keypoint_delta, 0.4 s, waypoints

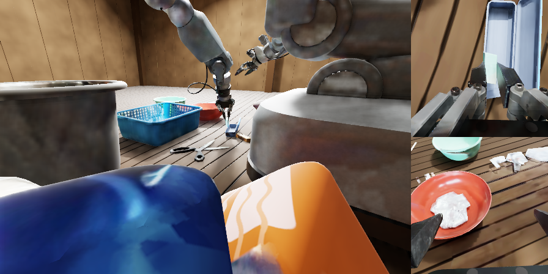R 214 38 1211, -56 58 59, 73 1 69, 101. L 113 245 935, 18 90 39, 97 -10 -20, 13. Camera 330, 0 35 94, 100 0 0

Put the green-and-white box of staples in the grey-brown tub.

R500500500 L429388452445509503469502489
